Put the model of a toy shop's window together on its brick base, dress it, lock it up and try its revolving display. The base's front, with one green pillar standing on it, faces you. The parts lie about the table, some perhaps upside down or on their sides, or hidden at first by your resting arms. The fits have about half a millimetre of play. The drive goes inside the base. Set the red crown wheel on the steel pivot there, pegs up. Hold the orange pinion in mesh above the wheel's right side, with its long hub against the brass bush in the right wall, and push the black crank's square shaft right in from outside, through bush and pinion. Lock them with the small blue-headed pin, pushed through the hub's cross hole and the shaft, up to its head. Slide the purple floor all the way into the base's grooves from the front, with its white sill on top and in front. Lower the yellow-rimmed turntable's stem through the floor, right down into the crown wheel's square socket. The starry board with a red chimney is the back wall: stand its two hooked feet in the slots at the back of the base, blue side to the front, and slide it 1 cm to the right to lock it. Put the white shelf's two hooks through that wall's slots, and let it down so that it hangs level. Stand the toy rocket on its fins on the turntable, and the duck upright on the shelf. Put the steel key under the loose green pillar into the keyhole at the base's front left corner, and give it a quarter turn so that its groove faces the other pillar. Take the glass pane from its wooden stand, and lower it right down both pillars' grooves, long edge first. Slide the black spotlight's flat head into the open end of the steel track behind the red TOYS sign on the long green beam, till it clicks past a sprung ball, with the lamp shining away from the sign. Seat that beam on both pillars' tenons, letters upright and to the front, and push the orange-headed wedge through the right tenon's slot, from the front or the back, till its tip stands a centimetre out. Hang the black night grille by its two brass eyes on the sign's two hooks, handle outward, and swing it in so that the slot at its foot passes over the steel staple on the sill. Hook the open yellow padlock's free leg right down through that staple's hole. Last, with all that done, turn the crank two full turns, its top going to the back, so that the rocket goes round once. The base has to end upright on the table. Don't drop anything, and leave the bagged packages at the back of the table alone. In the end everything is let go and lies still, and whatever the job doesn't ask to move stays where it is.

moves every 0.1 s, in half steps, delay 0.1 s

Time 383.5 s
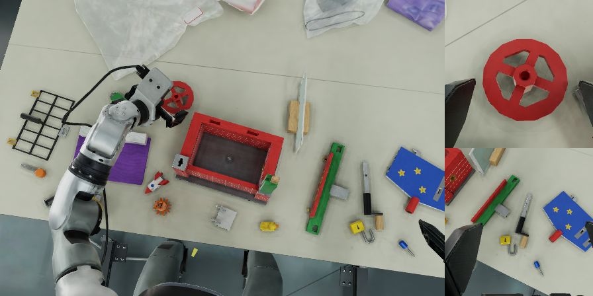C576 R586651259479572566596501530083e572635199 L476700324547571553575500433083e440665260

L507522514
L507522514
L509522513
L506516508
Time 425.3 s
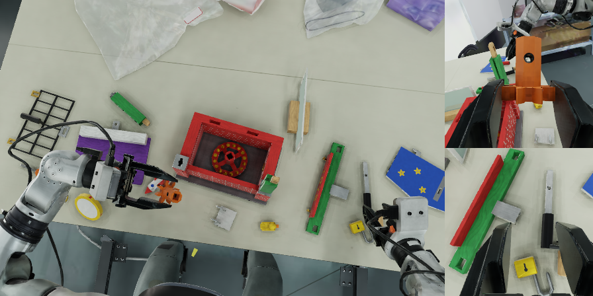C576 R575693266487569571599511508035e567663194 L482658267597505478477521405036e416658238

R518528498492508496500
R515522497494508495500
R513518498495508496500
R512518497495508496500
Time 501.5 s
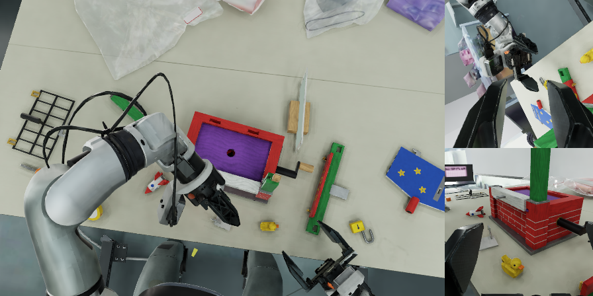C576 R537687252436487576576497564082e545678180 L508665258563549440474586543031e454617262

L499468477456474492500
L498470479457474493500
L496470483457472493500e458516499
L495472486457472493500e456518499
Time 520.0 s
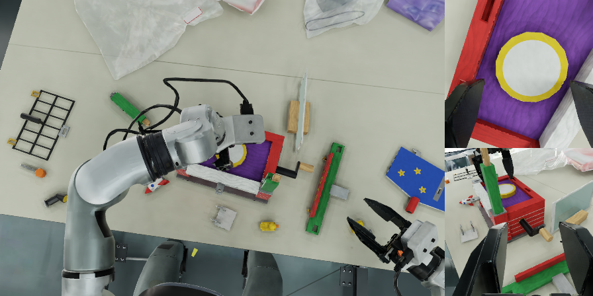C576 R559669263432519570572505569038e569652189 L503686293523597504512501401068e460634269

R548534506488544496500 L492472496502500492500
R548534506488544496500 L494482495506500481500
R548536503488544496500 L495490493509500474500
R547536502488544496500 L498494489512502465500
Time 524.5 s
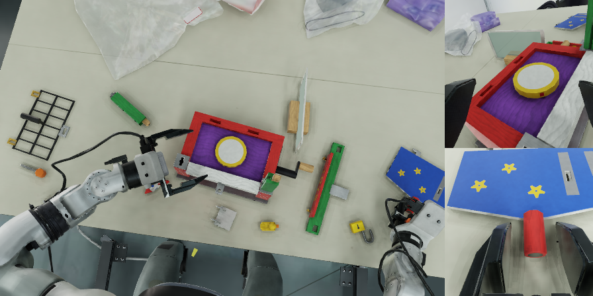C576 R603710270545554571584501446035e565669198 L492679289592516536532521408082e418657243

hold
R500502500500500500465
R500502500500500500465
R500502500500500500478
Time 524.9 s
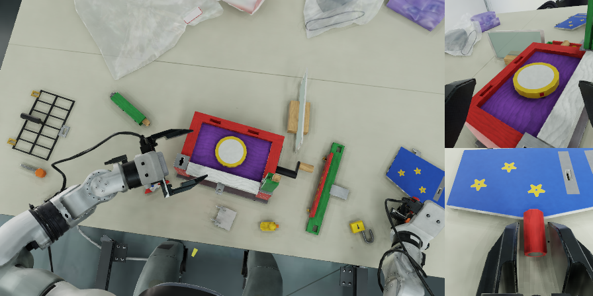C576 R603710270545554571584500446019e565669198 L492679289592516536532521408082e418657243

R500502500500500500485
R499502498500500500485
R499502498500500500485
R499472498
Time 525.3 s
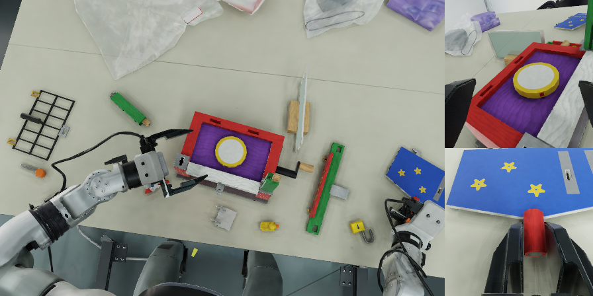C576 R603710270545554571584500446016e565668197 L492679289592516536532521408082e418657243

R500442500
R499444503
R501460509
R501484504
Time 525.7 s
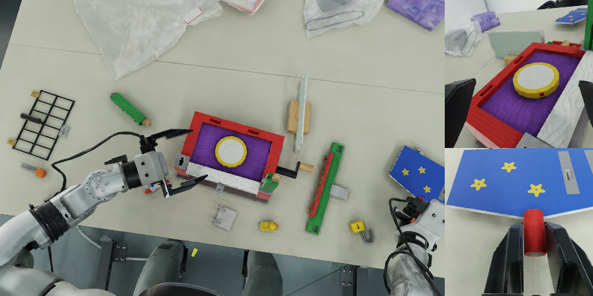C576 R602704270544555571585500447016e567665196 L492679289592516536532521408082e418657243

R504488502
R504488502
R504488502
R504492502
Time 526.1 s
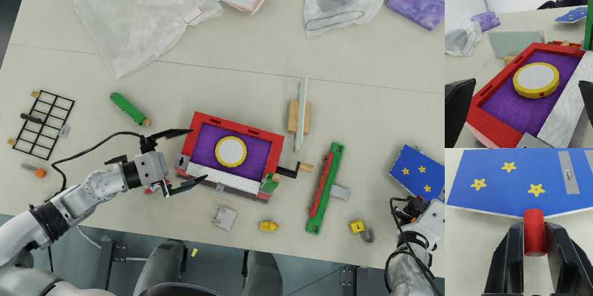C576 R603704270544555571585500447016e567665196 L492679289592516536532521408082e418657243

R501494502
R501498502
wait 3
R492466503508486502490
R483434507516472501490
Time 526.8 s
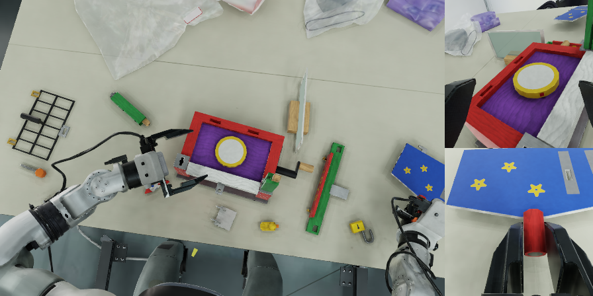C576 R603703270544554571585501447016e567664195 L492679289592516536532521408082e418657243

R471410515523462501490
R464404522527460501490
R461410522527458501490
R460416520526458499490
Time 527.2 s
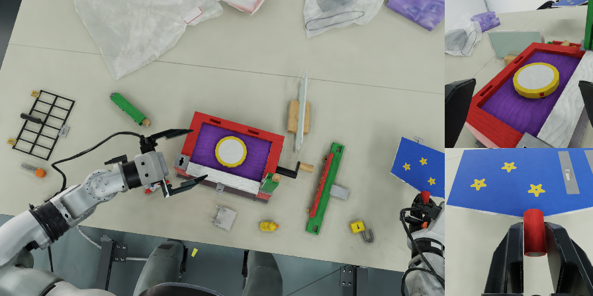C576 R598688271525545586595506470016e568658191 L492679289592516536532521408082e418657243

R459422521525458497490
R458428519524460493490
R455434519522460490490
R455440516520460491490
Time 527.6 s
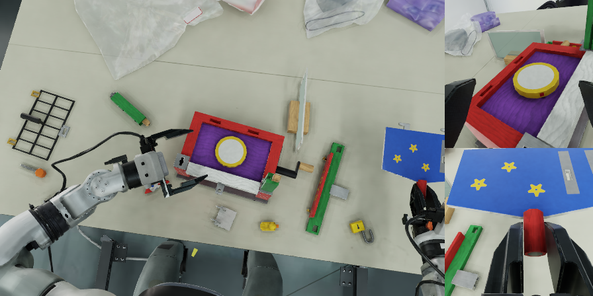C576 R591677275505534594599507492016e569655190 L492679289592516536532521408082e418657243

R454446517519458489490
R454450517519460489490
R451456517518460488490
R450464515515460487490
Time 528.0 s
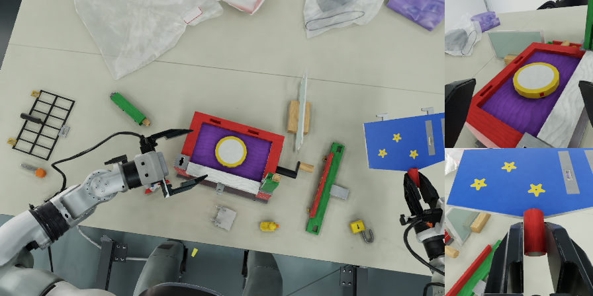C576 R581666279480522596598499521016e570654193 L492679289592516536532521408082e418657243

R450468515516460484490
R450474515516462484490
R448478516515462483490
R448482516512462482490
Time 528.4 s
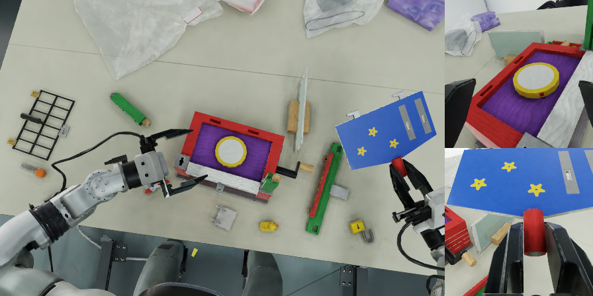C576 R571660282459514590589486543016e571654198 L492679289592516536532521408082e418657243

R448484516511462480490
R450490515511462480490
R450492515511464478490
R450494515511464478490
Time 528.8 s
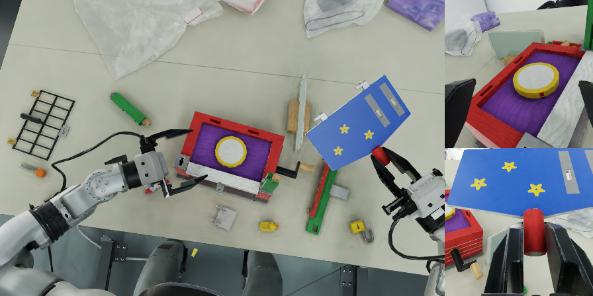C576 R563656285442513581576473559016e572654205 L492679289592516536532521408082e418657243

R448498516510464479490
R448500516510464479490
R448504516509466474490
R450506515508466473490
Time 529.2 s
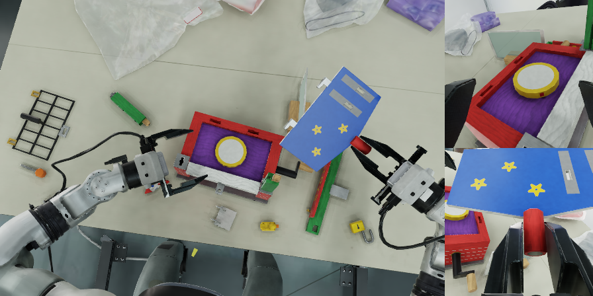C576 R553652288428516567557458571016e572654214 L492679289592516536532521408082e418657243

R451506517510466472490
R451506517510468472490
R451508517510468472490
R451508517509468470490
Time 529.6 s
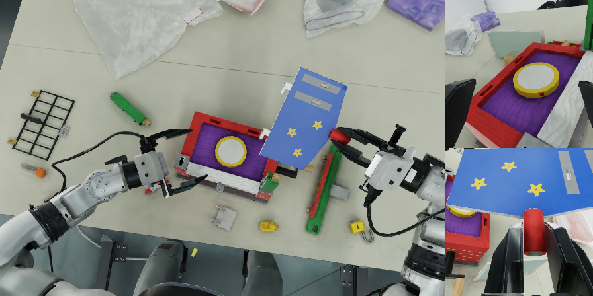C576 R545651291419524553533444576016e570653224 L492679289592516536532521408082e418657243

R452508518510470469490
R452510518509470467490
R452510516508470466490
R452510516510472464490
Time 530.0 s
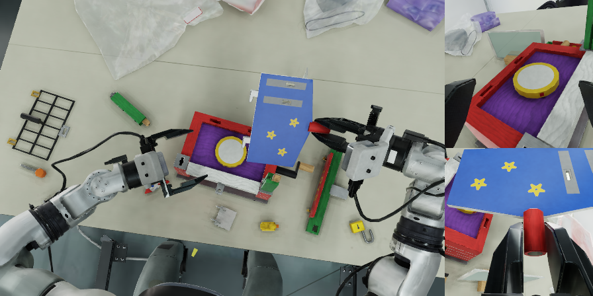C576 R537651294416536540507434575016e566651234 L492679289592516536532521408082e418657243

R455512516510474464490e473462542
R454512517511474463490e471458542
R454512514510474462490
R454512514508474463490
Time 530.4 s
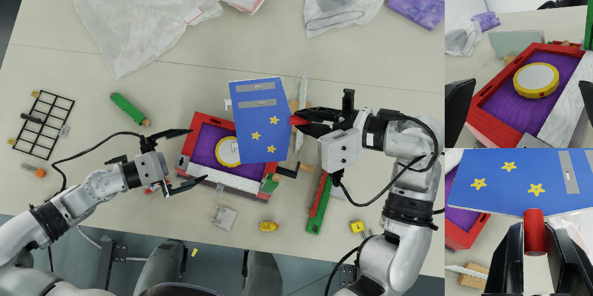C576 R530651297420551531481430569016e561644242 L492679289592516536532521408082e418657243

R457514515509476460490
R461514514511478459490
R466514514512480458490
R463514513512480458490
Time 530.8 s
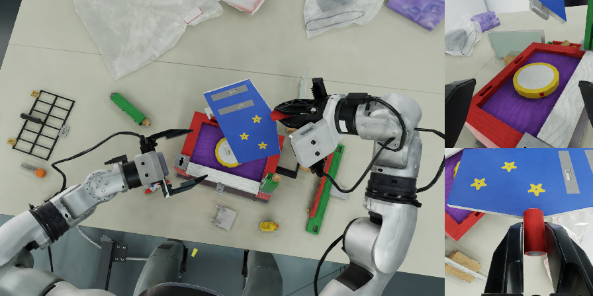C576 R523652300430566525457432559016e554639248 L492679289592516536532521408082e418657243

R463512513512480458490
R466512514511482456490
R470512513513484455490
R473514514513486455490
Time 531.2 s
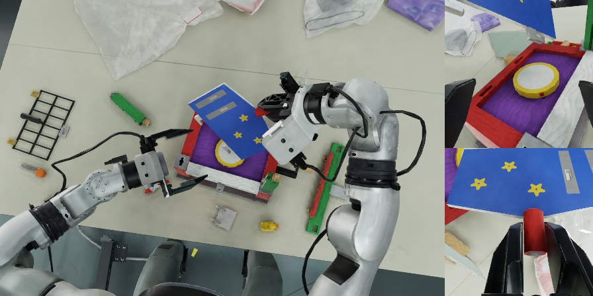C576 R517654302447581524433443547016e546633252 L492679289592516536532521408082e418657243

R475512513514488454490
R472510512514488454490e472464502
R476510511516490453490e477464499
R475514510514492454490
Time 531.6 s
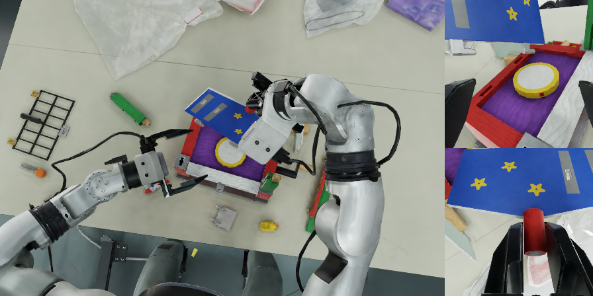C576 R514655304465589529418456538016e542629253 L492679289592516536532521408082e418657243

R477518509513494455490
R482514510517496454490
R484510509517498454490
R487508509519500453490
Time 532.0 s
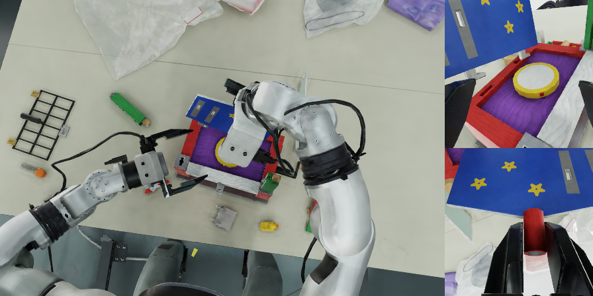C576 R511657305487593535408476531016e538625253 L492679289592516536532521408082e418657243

R488506511520500455490
R492506510522502454490e466474497
R496508508516502467490e475476495
R500514507509504482490
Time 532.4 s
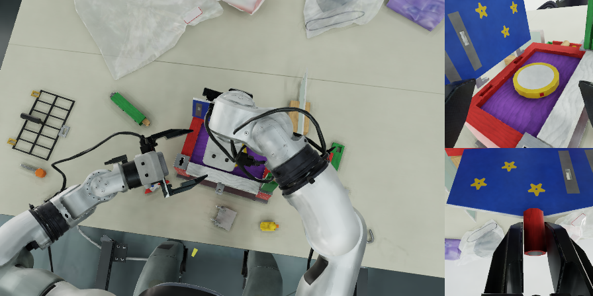C576 R508659307512588547404498527016e535623253 L492679289592516536532521408082e418657243

R501520504503504493490
R498514504
R499508503
R501502504
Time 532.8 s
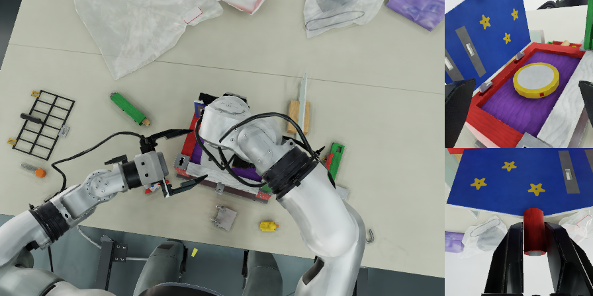C576 R508662306513588546404500528016e534622253 L492679289592516536532521408082e418657243

R502498506
R505496507
R502496506
R502494506
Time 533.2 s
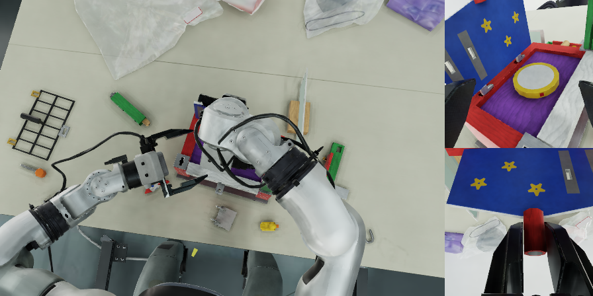C576 R508663306514588546404500528016e534623253 L492679289592516536532521408082e418657243

R502494506
R499496503
hold
hold
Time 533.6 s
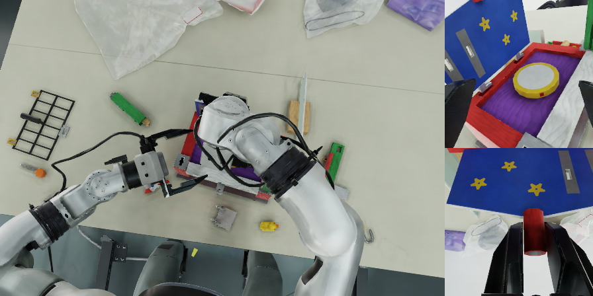C576 R509662307515587547404500529016e533622253 L492679289592516536532521408082e418657243

hold
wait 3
R498502501501500497490
hold
R501504502
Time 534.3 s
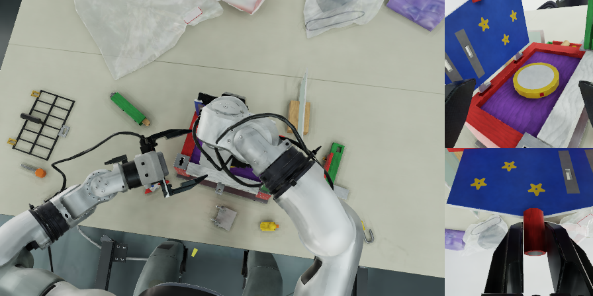C576 R508662307515587547404501528016e533622253 L492679289592516536532521408082e418657243

hold
hold
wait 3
R502504499
R502508499
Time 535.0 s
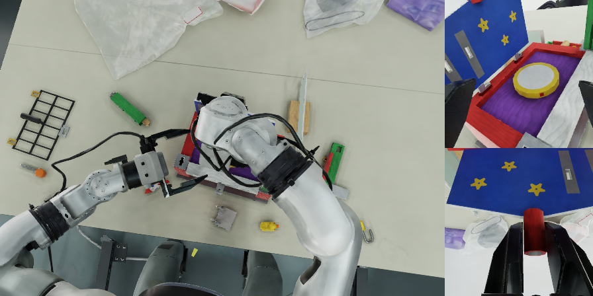C576 R508662307516587548404502529016e533623253 L492679289592516536532521408082e418657243

R501512502
R501514502
R500514500
R499516498
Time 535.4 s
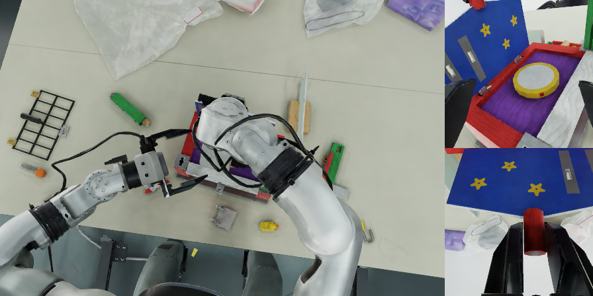C576 R508665307516587548404501529016e533623253 L492679289592516536532521408082e418657243

R499516498e501496497
R500514500e501494497
R502508499
R502506499
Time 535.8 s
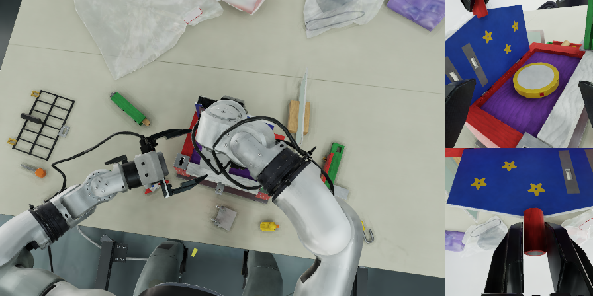C576 R508666307516586548404502529016e533623253 L492679289592516536532521408082e418657243

R500500500
hold
hold
hold
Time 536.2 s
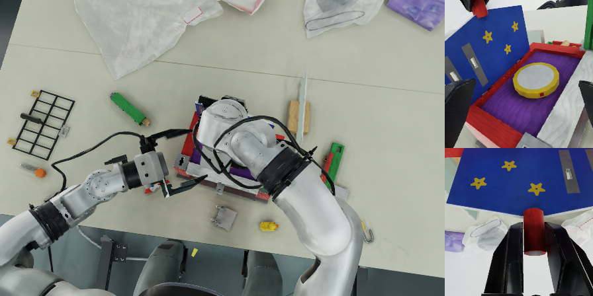C576 R508666308516586548404501529016e533623253 L492679289592516536532521408082e418657243

hold
R499500498500500500514
R499500498502498499512
R497500499502498499510
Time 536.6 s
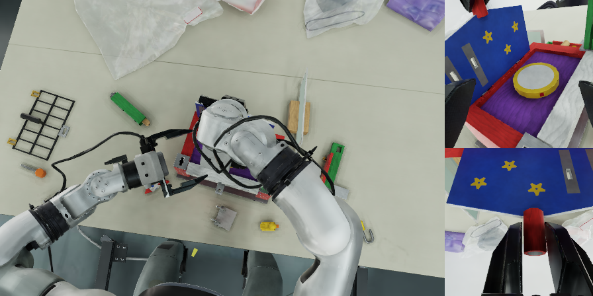C576 R508666308516586548404502529022e533623253 L492679289592516536532521408082e418657243

hold
hold
hold
hold
hold
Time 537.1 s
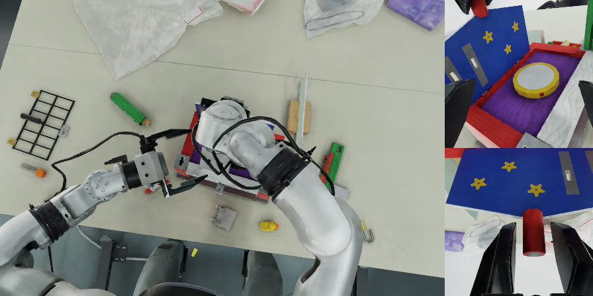C576 R508666307516586548404502529027e533623253 L492679289592516536532521408082e418657243

hold
hold
R497486492 L473494492495506513460
R493472483 L445490484486510526460
R491462477 L433486495482512534460
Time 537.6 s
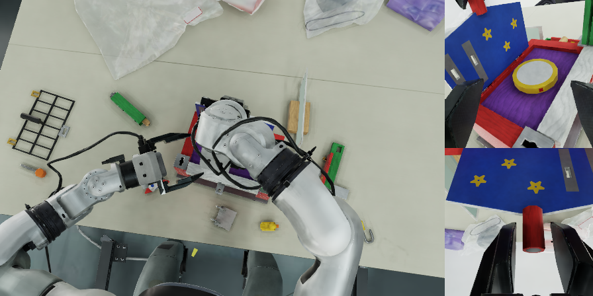C576 R508665307517586549404502528027e533622253 L488679288592521534529522407059e417654243

R490460475 L442488508479512534460
R493464478497494502500 L455494533479512534463
R492468481497488502500 L457504551479510536478
R494474480496476501500 L470516566477508537500
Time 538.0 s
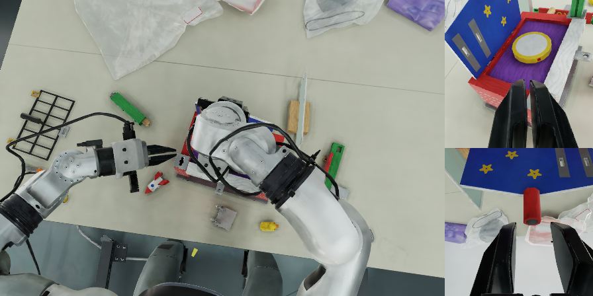C576 R507657304516585550404502527027e534618251 L480677289588543521515517403002e416645243

R494476477496468501500e514476481 L475530573478508542500
R495478472494462499500e520476479 L487542577478506542500
R498486465493460497500 L494550577479504544500
R500498471492470498500 L495542559484502533500
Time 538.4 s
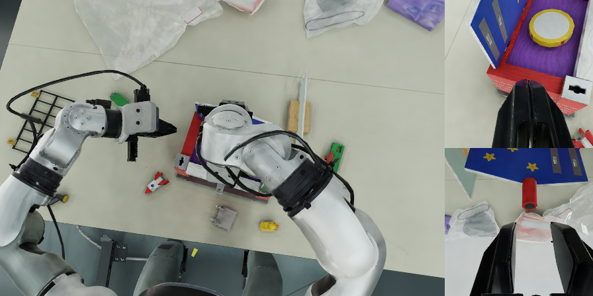C576 R507652301508585551401503510027e537614248 L480680301579561508503509400000e426648256

R496496466494468499529 L502544552485500532500
R493492461494464499529 L512542553489502530500
R496494466496470498518 L515530543491502523500
R495502460496466498500 L504518524497498517500
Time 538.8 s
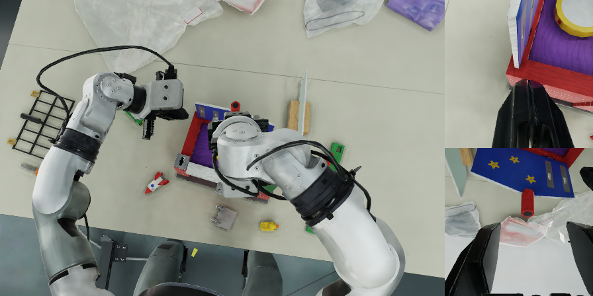C576 R507650295498587549401504490055e542613244 L485687311567574498497500400000e442649266

R496504452496462498500 L505506507501496509500
R498512441494454499500 L516498499
R495522436493452497500 L510496500
R496532435493452497500
